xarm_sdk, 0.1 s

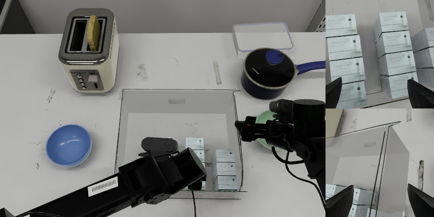R 341 -211 172, 59 47 -65, 15 -86 -49, 70. L 228 -14 150, 46 -20 -87, -15 -98 15, 75. Camera -24 6 898, 50 1 -87, 0 -100 -1
right.set_servo_cartesian([341.4, -211.3, 172.4, -143.2, -35.6, -13.7])
right.set_gripper_position(677)
left.set_servo_cartesian([228.4, -14.0, 150.0, 170.2, -28.5, -3.8])
left.set_gripper_position(726)

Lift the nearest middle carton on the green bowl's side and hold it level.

right.set_servo_cartesian([350.4, -194.6, 177.2, -140.5, -29.4, -12.1])
right.set_gripper_position(678)
left.set_servo_cartesian([225.5, -35.3, 147.6, 172.1, -23.4, -3.1])
left.set_gripper_position(719)
